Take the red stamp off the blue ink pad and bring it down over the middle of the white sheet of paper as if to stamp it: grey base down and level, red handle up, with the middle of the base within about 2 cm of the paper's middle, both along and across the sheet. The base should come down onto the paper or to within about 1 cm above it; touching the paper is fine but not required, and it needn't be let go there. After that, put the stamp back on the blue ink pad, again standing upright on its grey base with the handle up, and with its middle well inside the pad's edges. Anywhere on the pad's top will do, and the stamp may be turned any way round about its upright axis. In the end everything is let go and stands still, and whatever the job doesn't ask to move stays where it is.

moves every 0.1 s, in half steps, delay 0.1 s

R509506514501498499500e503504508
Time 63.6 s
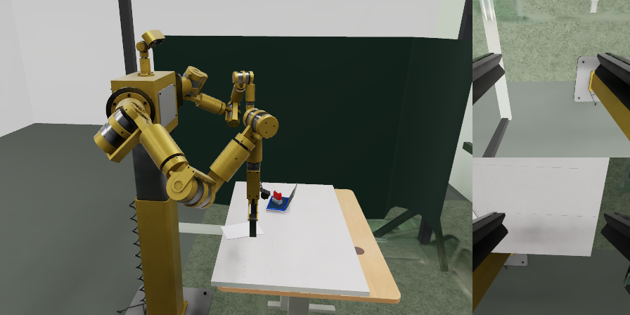C521 R512664509502600502493502400092e472615478 L516665742500600497490497401091e494619783

R530520558506490497500e514514534
R555536615510480493500e526524568
R571546670514472489500e533530600
R576546714514464486500e537530626
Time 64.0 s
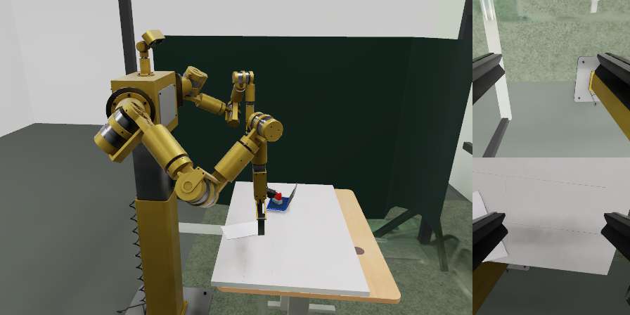C521 R523671529507599508506508400092e476618490 L516665742500600497490497401091e494619783

R573538745511458480500e534522645
R562524762508452474500e525512654
R545508765507450470500e516500653
R525490752504452467500e506492643
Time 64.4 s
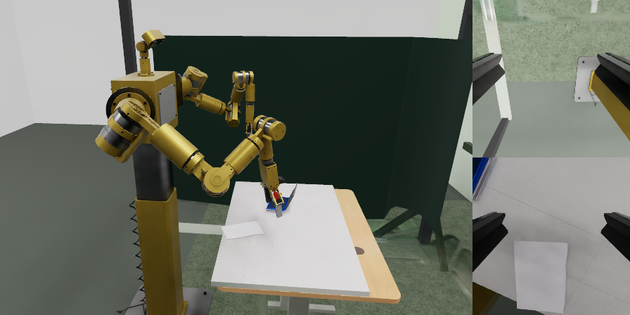C521 R537677573519597517535510407092e481621514 L516665742500600497490497401091e494619783

R509478719501456470500e498486624
R499476673501466476500e494484598
R494482606501480484500e495488559
R492492543500492494500e497494525
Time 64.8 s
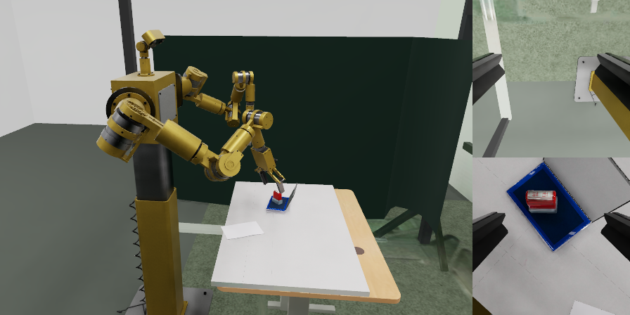C521 R540674613532591526560501420092e481619536 L516665742500600497490497401091e494619783

R496498510
hold
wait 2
R503508503499500501486
R509516508499502501486
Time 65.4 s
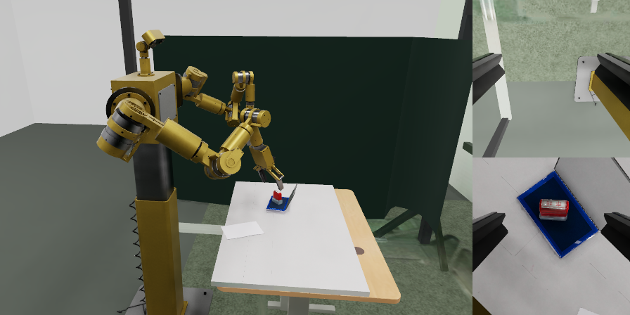C521 R540674616533591526561500421090e480619538 L516665742500600497490497401091e494619783

R510518513500502500476
R509520511500502500486
R507522510500502500492
R506522508
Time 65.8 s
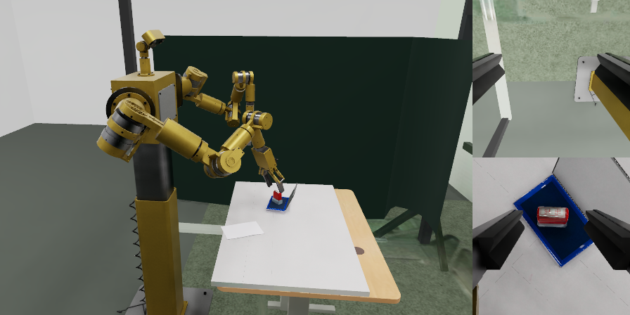C521 R544677618534590525560500420063e480619541 L516665742500600497490497401091e494619783

R506524508
R507524507
R506522506
R504522504
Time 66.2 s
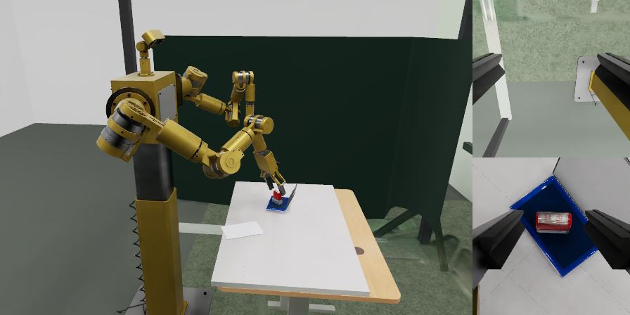C521 R545681619534590525560500420063e479619542 L516665742500600497490497401091e494619783

R501516504
R500510503
R503508503
R501506501499500501460
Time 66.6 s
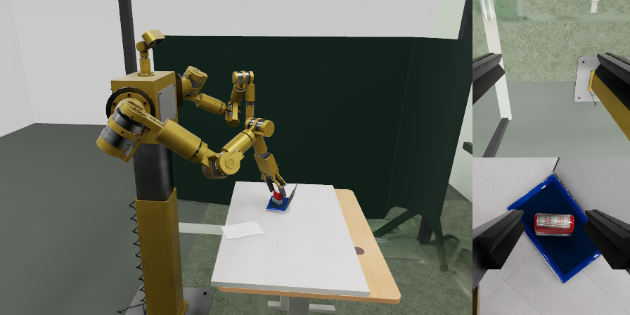C521 R546684620534590525560500420063e479620542 L516665742500600497490497401091e494619783

R497502500499500501460
R499500501500500500460
R499500501500500500461
R499500501500500500461
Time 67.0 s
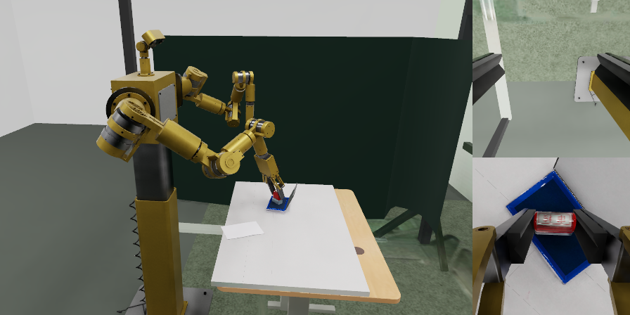C521 R546685620534591525560500420040e478620543 L516665742500600497490497401091e494619783

R500500500500500500461
R497490497
R494478494
R494476492
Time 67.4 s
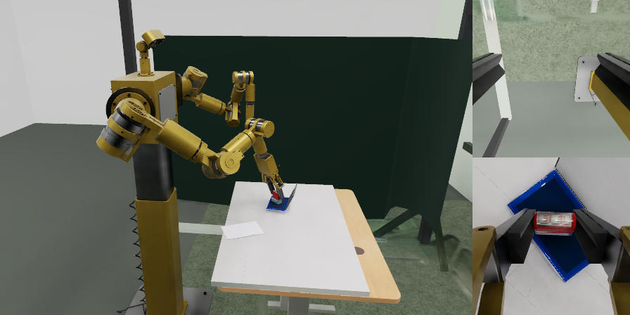C521 R545684620533591525560500420040e479620543 L516665742500600497490497401091e494619783

R496476490
R493476487
R493476487
R497486492
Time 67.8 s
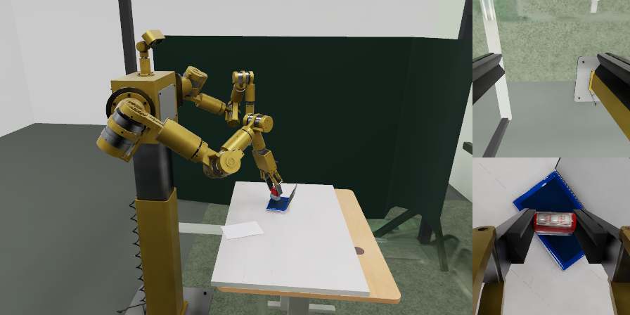C521 R543679618533591525561500420040e479619541 L516665742500600497490497401091e494619783

R501496496
hold
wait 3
R503496494501500499490e501502490
R511488480503502494490e505502469
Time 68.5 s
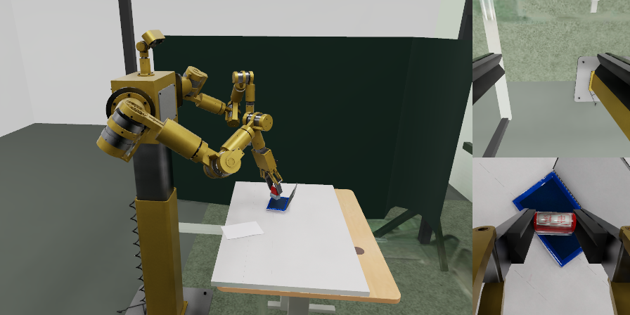C521 R543677617534591525561500420040e480619539 L516665742500600497490497401091e494619783

R517482457504506490490e511502440
R511480435504506487490e512500411
R498482417501502487490e512496388
R475492405501500490490e504488373
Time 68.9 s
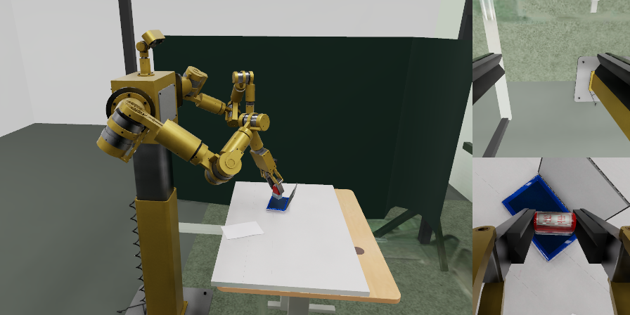C521 R543673609540588527558499419040e481619526 L516665742500600497490497401091e494619783

R448504396e496482364
R423520388496498499490e487476364
R401530386493496504490e478470372
R390536389493496510490e472470386
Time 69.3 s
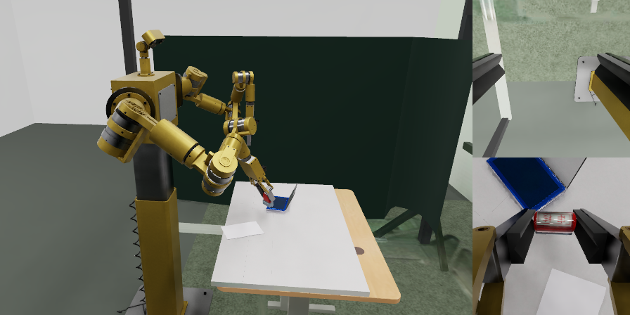C521 R529675590541587529559499419040e480615500 L516665742500600497490497401091e494619783

R396534401494498511490e469470403
R413528420493500510490e474474430
R446518450494500506490e485484461
R480506480e493494485
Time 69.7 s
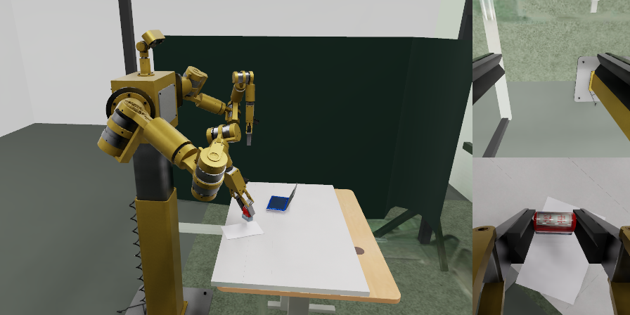C521 R509681573534590526560500420040e475610483 L516665742500600497490497401091e494619783

R497502492
hold
hold
hold
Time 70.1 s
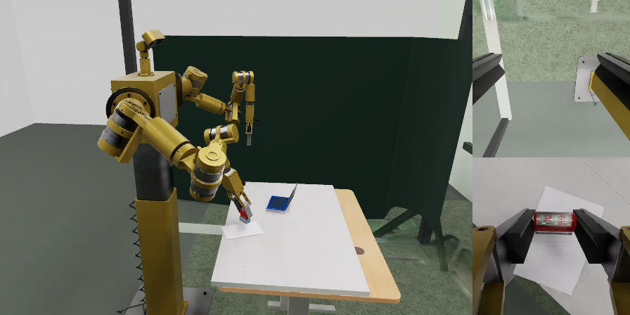C521 R508681571533591525560500420040e474609480 L516665742500600497490497401091e494619783

hold
R496504493
R491508486
R494512480
R494512480
R496516487
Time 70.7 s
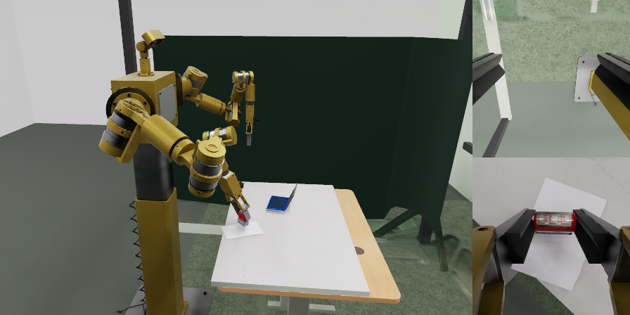C521 R505684569533591526560501420040e474604477 L516665742500600497490497401091e494619783

R500518492e496500493
R497514497
R497510497
R501508499
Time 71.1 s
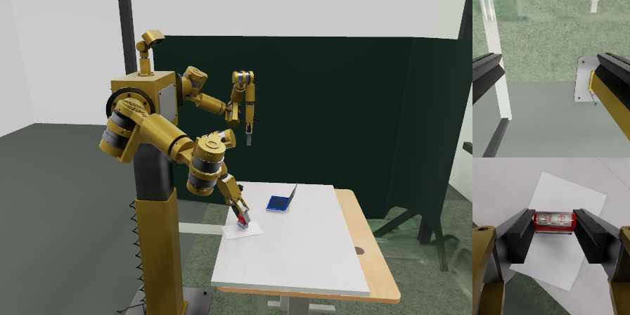C521 R505686567534591526561500420040e474603475 L516665742500600497490497401091e494619783

R500504500e504488501
R499502499e506486500
hold
hold
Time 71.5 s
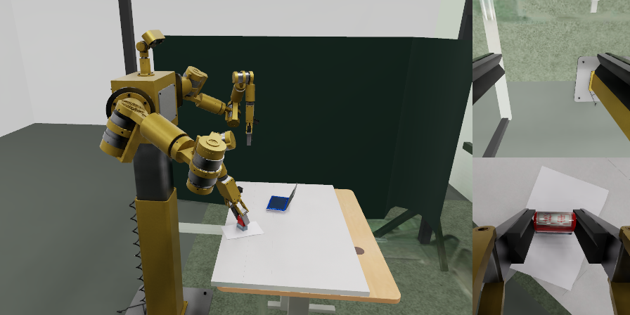C521 R505687567533591525560500420040e474602475 L516665742500600497490497401091e494619783

R503488503
R506478506
R510472510
R510472513
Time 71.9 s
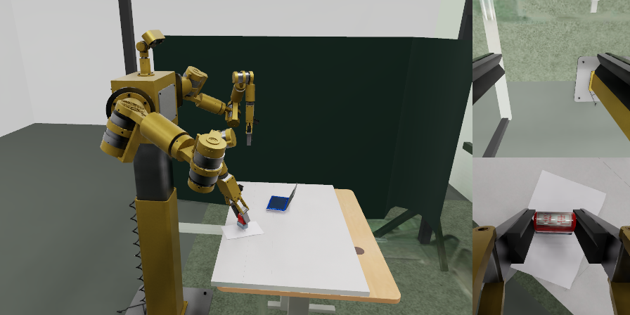C521 R505685567533591525560500420040e475600476 L516665742500600497490497401091e494619783

R511474514e519466513
R511476514e519462513
R510482507
R504494504
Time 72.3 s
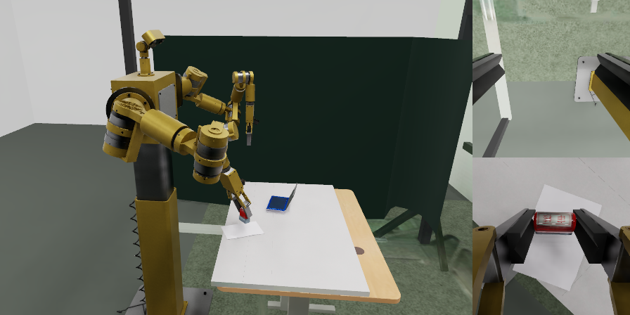C521 R507680570533591525560500420040e478595478 L516665742500600497490497401091e494619783

hold
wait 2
R507498504e503500506
R528496520e510504518
R553492541501500496490e519510538
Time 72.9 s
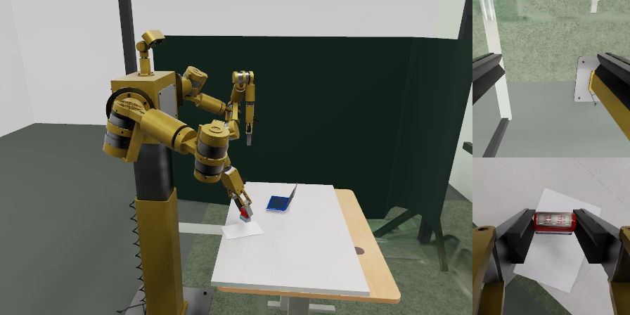C521 R509679571533591525560500420040e479595480 L516665742500600497490497401091e494619783

R573486560503500494490e526514553
R581484577503500494490e529518570
R586484587503502494490e531520586
R580486595e528520594
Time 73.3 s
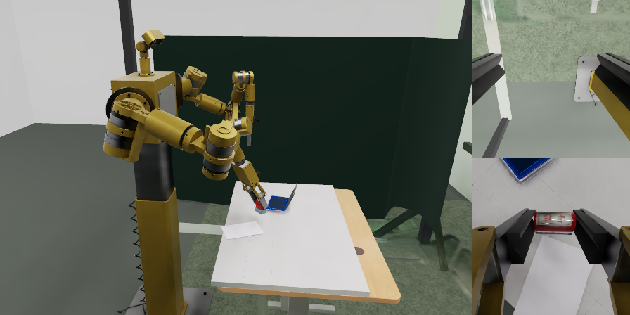C521 R526676583538589526559498420040e484597491 L516665742500600497490497401091e494619783

R572490598501500499490e524518599
R557496596e516518600
R542502592501500504490e511516597
R525508583501500507490e504514593
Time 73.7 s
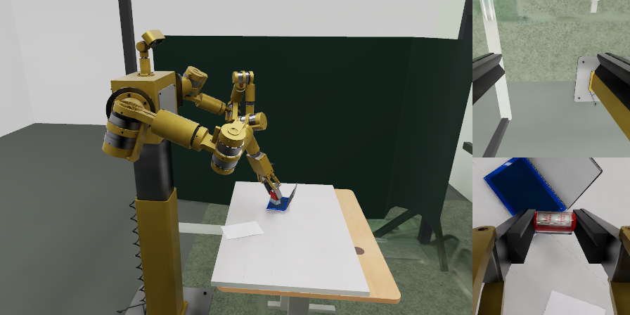C521 R541674601539588526559497419040e488601511 L516665742500600497490497401091e494619783

R511512575499498507490e499510583
R501516562499498507490e496508572
R495512548500498506490e496504552
R493508527e497502531
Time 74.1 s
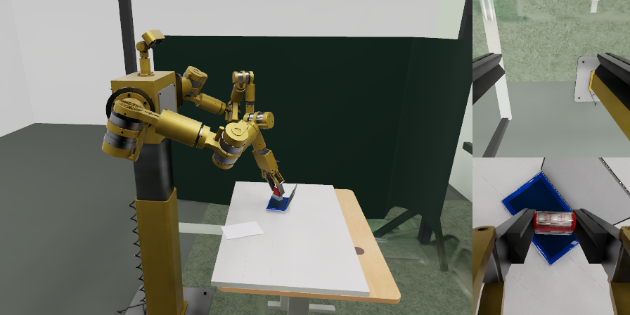C521 R544677615535590525560499420040e488603527 L516665742500600497490497401091e494619783

R497504511e497502514
hold
hold
hold
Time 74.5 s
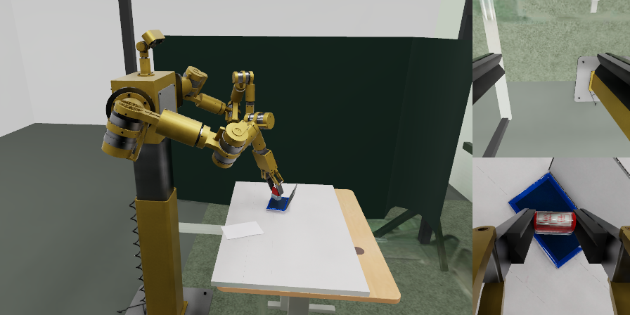C521 R544678616534590525560500420040e488603530 L516665742500600497490497401091e494619783

hold
R504504507
R507510513499500501490
R507514515
R507514515
R504516510
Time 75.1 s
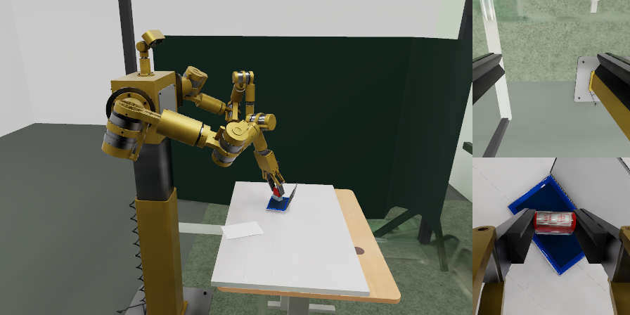C521 R546680618534591525560499420040e488604533 L516665742500600497490497401091e494619783

R503520506
R501518501
R497512500
R497508500
